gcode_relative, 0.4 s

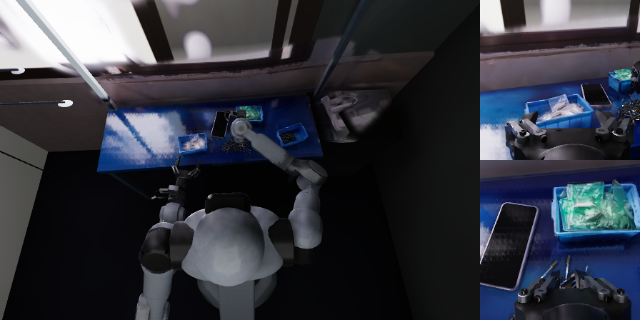R 590 -48 34, 44 -1 -90, -4 -100 -1, 23. L 416 205 106, 95 -16 -25, -17 -98 -1, 90. Camera -39 -19 1201, 37 -2 -93, -4 -100 0

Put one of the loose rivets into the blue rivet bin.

T1 G91 G1 X0.2 Y1.0 Z-0.3 A0.1 B0.1 C0.0 S20.8
